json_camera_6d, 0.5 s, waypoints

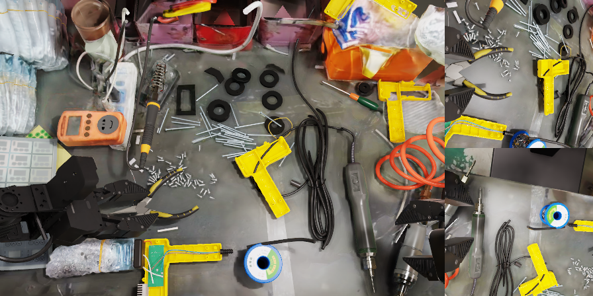R 269 131 532, -20 27 94, -11 -96 26, 44. L -139 106 678, 58 5 81, 41 84 -35, 39. Camera 749, 0 -35 -94
{"right": {"position": [0.269, 0.131, 0.532], "rotation": [-0.974, 0.050, -0.221, -0.107, -0.961, 0.256], "gripper": 0.044}, "left": {"position": [-0.139, 0.106, 0.678], "rotation": [0.705, -0.534, -0.467, 0.409, 0.844, -0.347], "gripper": 0.039}}

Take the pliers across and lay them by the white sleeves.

{"right": {"position": [0.269, 0.131, 0.532], "rotation": [-0.974, 0.049, -0.221, -0.107, -0.961, 0.257], "gripper": 0.044}, "left": {"position": [-0.213, 0.079, 0.716], "rotation": [0.759, -0.395, -0.517, 0.219, 0.903, -0.369], "gripper": 0.000}}
